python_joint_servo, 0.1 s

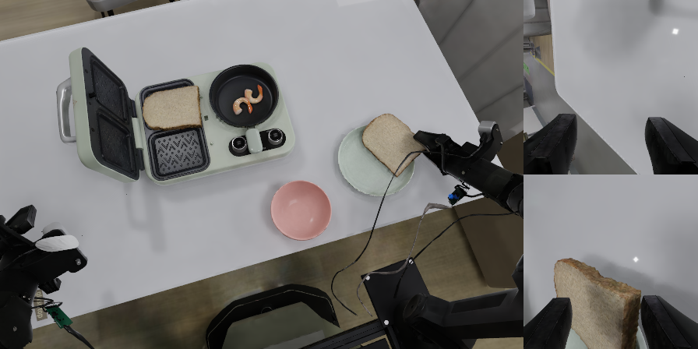R joints -49 103 -42 87 48 -68, 339 -445 60, 77 21 -60, -44 -51 -74, 48. L joints 11 65 -41 -7 20 98, 326 338 196, 77 11 -63, -63 -6 -77, 48. Camera 146 -15 763, 30 -7 -95, -25 -97 -1
right.servo_j([-0.848, 1.791, -0.741, 1.514, 0.844, -1.184])
right.gripper.move(0.048)
left.servo_j([0.198, 1.129, -0.714, -0.124, 0.348, 1.713])
left.gripper.move(0.048)

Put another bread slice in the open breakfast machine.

right.servo_j([-0.800, 1.837, -0.749, 1.580, 0.804, -1.231])
right.gripper.move(0.049)
left.gripper.move(0.049)
